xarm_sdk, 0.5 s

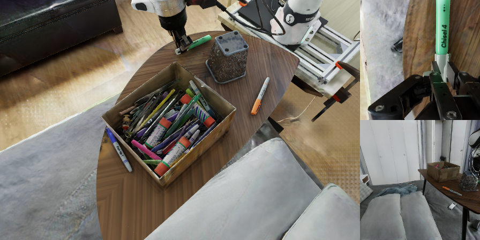R 491 -122 22, -19 4 -98, 20 98 0, 17. Camera 848 274 581, -30 -34 -89, -74 67 -1
arm.set_servo_cartesian([491.4, -121.7, 22.1, -180.0, -11.2, 168.3])
arm.set_gripper_position(169)

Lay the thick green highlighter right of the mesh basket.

arm.set_servo_cartesian([489.9, -121.8, 22.1, -179.9, -11.2, 168.3])
arm.set_gripper_position(301)
